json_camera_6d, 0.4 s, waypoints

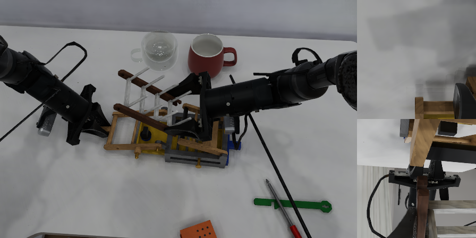R -13 -14 678, -92 17 36, -3 88 -48, 80. L -173 24 778, 52 50 69, 12 -84 53, 14. Camera 694, 0 -54 -84
{"right": {"position": [-0.013, -0.014, 0.678], "rotation": [0.398, 0.449, 0.800, -0.026, 0.878, -0.479], "gripper": 0.080}, "left": {"position": [-0.173, 0.024, 0.778], "rotation": [-0.844, 0.196, 0.500, 0.116, -0.842, 0.526], "gripper": 0.014}}

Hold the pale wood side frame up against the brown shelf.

{"right": {"position": [-0.013, -0.014, 0.678], "rotation": [0.398, 0.449, 0.800, -0.027, 0.878, -0.479], "gripper": 0.039}, "left": {"position": [-0.174, -0.007, 0.727], "rotation": [-0.841, 0.207, 0.500, 0.107, -0.842, 0.529], "gripper": 0.012}}
